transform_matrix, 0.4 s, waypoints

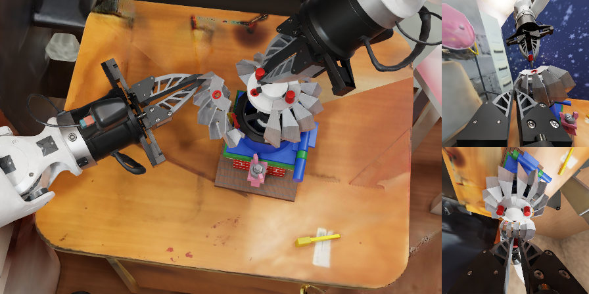R 466 -43 277, -11 65 -75, -97 -24 -6, 10. L 487 44 213, 44 -90 4, -86 -43 -27, 1. Camera 95 19 924, 39 -1 -92, -2 -100 0
right matrix: 0.218 -0.969 -0.114 0.466 -0.723 -0.238 0.648 -0.043 -0.655 -0.059 -0.753 0.277; gripper: 0.010
left matrix: -0.258 -0.862 0.436 0.487 -0.087 -0.429 -0.899 0.044 0.962 -0.269 0.036 0.213; gripper: 0.001

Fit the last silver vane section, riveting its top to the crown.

right matrix: 0.186 -0.975 -0.125 0.468 -0.695 -0.220 0.684 -0.040 -0.694 -0.040 -0.719 0.272; gripper: 0.000
left matrix: -0.282 -0.855 0.435 0.489 -0.041 -0.442 -0.896 0.041 0.959 -0.270 0.090 0.210; gripper: 0.000
